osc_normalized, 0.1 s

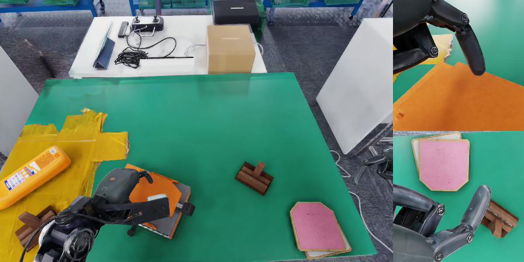R 291 -343 354, -47 53 -70, 88 31 -35, 63, tips 91 120 71, 58 149 148, 33 95 74, 11 104 76, -11 113 68. L 379 106 145, 15 -38 -91, -89 36 -30, 54, tips 54 -120 102, 1 -150 153, -10 -96 73, -31 -98 75, -50 -97 68. Camera 153 -23 734, 59 -2 -81, -2 -100 1

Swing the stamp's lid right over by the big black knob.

[0.000, 0.000, 0.000, 0.000, 0.000, 0.000, -0.18, 0.000, 0.000, 0.000, 0.000, 0.000, 0.000, 0.000, 0.000, 0.000, 0.000, 0.000, 0.000, 0.000, 0.000, 0.000, -0.046, -0.152, -0.034, -0.007, -0.005, -0.024, -0.06, 0.000, 0.000, 0.000, 0.000, 0.000, 0.000, 0.000, 0.000, 0.000, 0.000, 0.000, 0.000, 0.000, 0.000, 0.000]
